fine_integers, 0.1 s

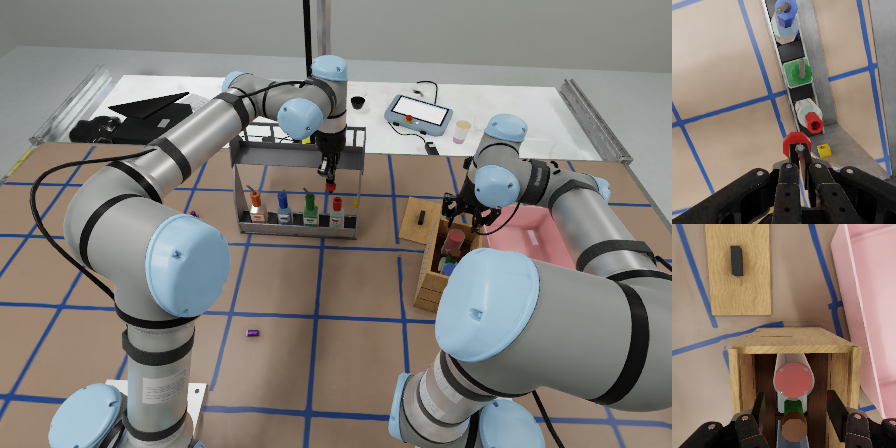R 494 -386 210, -1 1 -100, -27 -96 -1, 58. L 592 -30 273, 0 0 -100, 96 -28 0, 7. Camera -110 -63 949, 63 1 -78, 4 -100 1
49370,-38595,21034,-31051,4325,114,5790,59199,-3044,27291,-25104,-18811,-8,665

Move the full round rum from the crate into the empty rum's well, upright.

49476,-38667,20994,-31044,4347,126,5753,59351,-1203,26959,-25012,-18931,-6,46
